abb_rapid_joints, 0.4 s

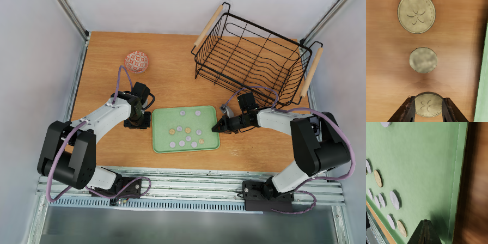R joints 18 106 45 -18 -47 16, 250 -95 13, -9 74 -67, 7 -67 -74, 0. L joints -17 94 52 -48 0 -19, 250 225 32, -1 0 -100, 3 -100 0, 24. Camera 16 48 823, 31 0 -95, 3 -100 1
T_ROB_R: MoveAbsJ [17.8,105.5,44.9,-17.9,-46.7,15.9], vmax, fine, tool0;
T_ROB_R: g_MoveTo 0.0;
T_ROB_L: MoveAbsJ [-17.5,94.1,52.2,-48.1,0.1,-19.4], vmax, fine, tool0;
T_ROB_L: g_MoveTo 23.9;

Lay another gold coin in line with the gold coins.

T_ROB_R: MoveAbsJ [18.0,105.7,44.5,-18.0,-43.7,16.1], vmax, fine, tool0;
T_ROB_L: MoveAbsJ [-17.6,95.6,50.4,-45.2,0.1,-18.7], vmax, fine, tool0;
T_ROB_L: g_MoveTo 13.3;
